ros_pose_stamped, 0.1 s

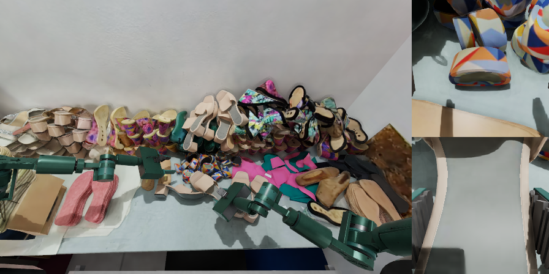R 354 -65 54, 46 34 -82, 73 -67 14, 54. L 501 181 83, 30 -67 -68, -92 -39 -2, 80. Base. Camera 60 -1 837, 64 0 -77, 0 -100 0
right_pose: {position: {x: 0.3539, y: -0.0648, z: 0.0543}, orientation: {x: -0.865, y: -0.401, z: -0.295, w: 0.057}}
right_gripper: {position: 0.0536}
left_pose: {position: {x: 0.5014, y: 0.1811, z: 0.0826}, orientation: {x: 0.764, y: -0.507, z: 0.336, w: 0.213}}
left_gripper: {position: 0.0800}
base: {forward: 0.0000, left: 0.0000, turn_left: 0.000}

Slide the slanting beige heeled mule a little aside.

right_pose: {position: {x: 0.3536, y: -0.0655, z: 0.0560}, orientation: {x: -0.865, y: -0.401, z: -0.295, w: 0.057}}
right_gripper: {position: 0.0468}
left_pose: {position: {x: 0.5013, y: 0.1811, z: 0.0824}, orientation: {x: 0.765, y: -0.507, z: 0.336, w: 0.213}}
